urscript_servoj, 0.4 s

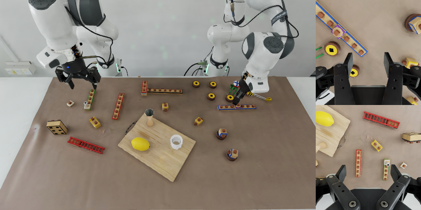R joints 3 -1 4 -95 -1 93 9, 549 -336 340, 0 -1 -100, -2 -100 1, 87. L joints -2 -9 -7 -127 -1 116 -53, 483 360 171, -6 0 -100, 74 -67 -5, 53. Camera 1043 -50 897, -59 1 -81, 1 100 1
servoj([0.0505, -0.0250, 0.0684, -1.6498, -0.0088, 1.6312, 0.1577]) # right
rq_move(1) # right
servoj([-0.0373, -0.1560, -0.1206, -2.2214, -0.0249, 2.0239, -0.9306]) # left
rq_move(100) # left

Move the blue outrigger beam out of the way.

servoj([-0.0082, -0.2336, -0.2140, -2.5491, -0.0628, 2.3306, -1.5629]) # left
rq_move(99) # left
